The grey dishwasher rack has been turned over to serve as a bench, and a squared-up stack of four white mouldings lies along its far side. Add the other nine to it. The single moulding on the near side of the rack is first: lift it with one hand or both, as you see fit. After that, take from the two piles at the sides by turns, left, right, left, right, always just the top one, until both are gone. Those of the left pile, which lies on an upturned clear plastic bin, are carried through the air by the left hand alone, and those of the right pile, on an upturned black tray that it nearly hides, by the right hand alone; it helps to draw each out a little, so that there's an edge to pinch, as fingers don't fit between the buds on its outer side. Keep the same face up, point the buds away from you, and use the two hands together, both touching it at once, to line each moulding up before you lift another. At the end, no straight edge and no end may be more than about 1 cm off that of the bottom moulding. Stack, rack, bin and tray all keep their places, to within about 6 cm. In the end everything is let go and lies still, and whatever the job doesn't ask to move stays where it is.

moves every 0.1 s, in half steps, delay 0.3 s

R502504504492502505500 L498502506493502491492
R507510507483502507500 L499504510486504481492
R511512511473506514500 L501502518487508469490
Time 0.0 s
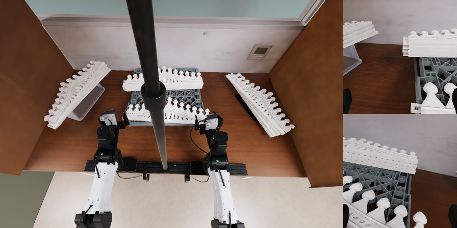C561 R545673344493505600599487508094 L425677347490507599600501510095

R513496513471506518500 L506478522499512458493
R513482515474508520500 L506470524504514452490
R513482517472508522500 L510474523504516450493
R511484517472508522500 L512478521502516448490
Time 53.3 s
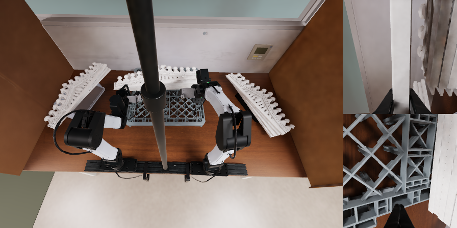C561 R535687379486583554499446584000 L437671390503503600499600497013

L538474527509514493490
L532470523509512493490
L521470516509506491490
L513474509509502491490
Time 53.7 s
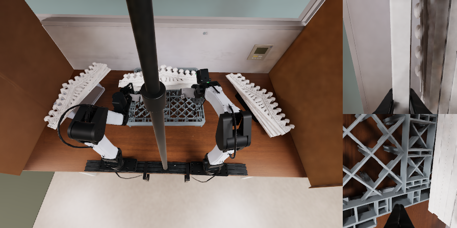C561 R535687379486583554499446584000 L443672394512504599497600496013

L508480505509500489490
L504484506509500489490
L504486504509500489490
L504490502507498489490
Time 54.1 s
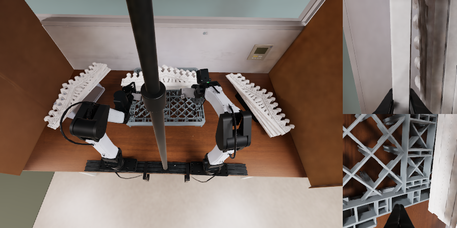C561 R535687379486583554499446584000 L445673396516505599496600496013

L502488502507498489490
L502486500507498489490
L502482498507498489490
L502480498507498489490
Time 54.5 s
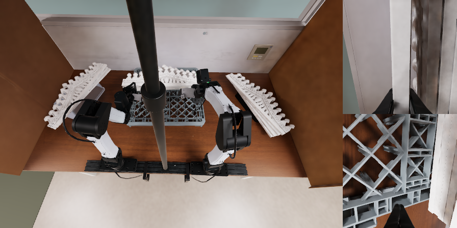C561 R535687379486583554499446584000 L446674397517504599496600497013

L500480498505498490490
L502480498505498490490
L500484498505498490490
L500484498505498492490
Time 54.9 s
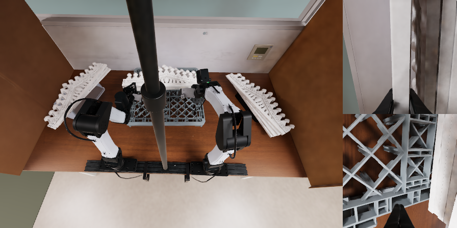C561 R535687379486583554499446584000 L446675397517503599496600498013

L496490498502496494490
L496496498
L496496498
L496494498
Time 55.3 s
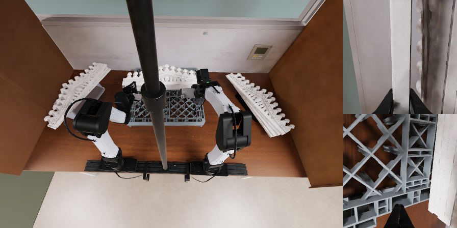C561 R535687379486583554499446584000 L447673397517500598499600500013

L496492498
L498492498
L500494498
hold
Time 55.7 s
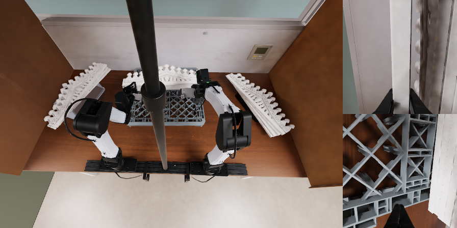C561 R535687379486583554499446584000 L446673397516501599500600499013

hold
hold
L494508498
L488514499500498502490
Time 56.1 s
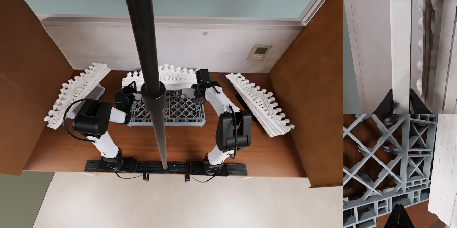C561 R535687379486583554499446584000 L446672397516500599501600500013

L490514499
L488522499
L486532499496498504490
L482538499494498504490
L480544502493496507490
L484548501493498507490
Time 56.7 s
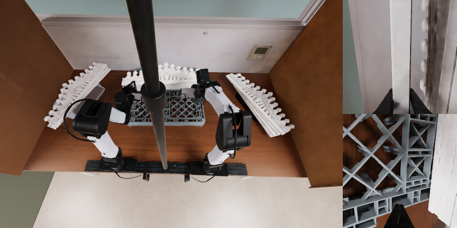C561 R535687379486583554499446584000 L446671396516497599501600503013

L488548501494498504490
L490544501492498505490
L490542501490498505490
L490534501492500505490
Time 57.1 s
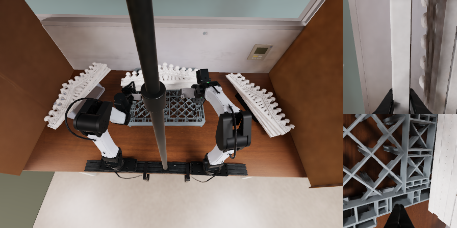C561 R535687379486583554499446584000 L445672396514496599500600504013

L490532501492500505490
L490534501492500505490
L494528500494500504490
L500516500
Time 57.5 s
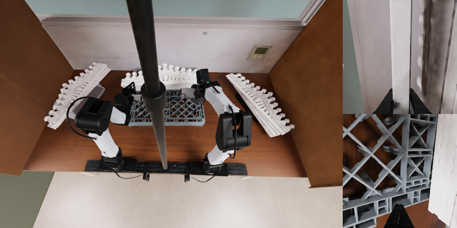C561 R535687379486583554499446584000 L444674396514497599500600503013

L502504500
hold
hold
hold
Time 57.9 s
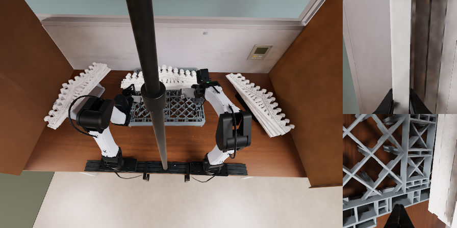C561 R535687379486583554499446584000 L443678396513500599498600500013

hold
hold
L500506500
L500512500
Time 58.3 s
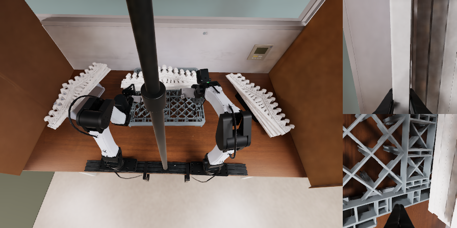C561 R535687379486583554499446584000 L443678396514500599498600500013

L500514500
L500514498
L500508498498500500534
L500508498498500500534
L502508500496500500523
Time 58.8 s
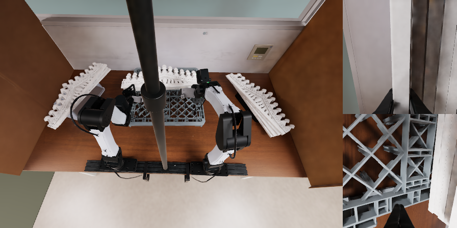C561 R535687379486583554499446584000 L443679396514499599498600501013

L500514500494500502500
L500516500494500504500
L500514500494500504500
L500514500494500504500
